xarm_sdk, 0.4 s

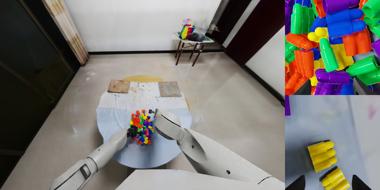R 618 -114 66, 38 0 -92, 89 -27 37, 53. L 438 120 60, 34 -34 -88, -88 20 -42, 47. Base. Camera 160 58 1059, 60 0 -80, 0 -100 0
right.set_servo_cartesian([617.7, -113.9, 65.8, 158.4, -6.0, 75.4])
right.set_gripper_position(498)
left.set_servo_cartesian([438.0, 120.2, 59.6, -154.3, -13.7, -109.2])
left.set_gripper_position(444)
base.move(0.0, 0.0, 0.0)

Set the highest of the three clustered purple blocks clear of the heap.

right.set_servo_cartesian([620.2, -113.4, 68.5, 158.2, -6.2, 75.5])
right.set_gripper_position(509)
left.set_servo_cartesian([438.1, 120.3, 57.9, -154.3, -13.7, -109.1])
left.set_gripper_position(451)
base.move(-0.1, 0.2, 0.0)
